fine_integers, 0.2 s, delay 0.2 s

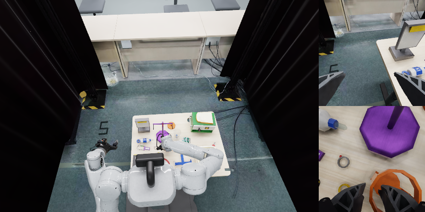R 330 -87 59, 24 8 -97, 31 -95 0, 26. L 353 315 227, 77 -19 -61, -23 -97 1, 79. Camera -155 -43 1414, 56 -1 -83, -5 -100 -2
33030,-8749,5941,-30400,-4766,-3965,2616,35272,31482,22676,27082,-3098,13330,7880

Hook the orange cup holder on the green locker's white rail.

32976,-8770,5926,-30401,-4798,-3931,0,35272,31482,22676,27082,-3098,13330,7880
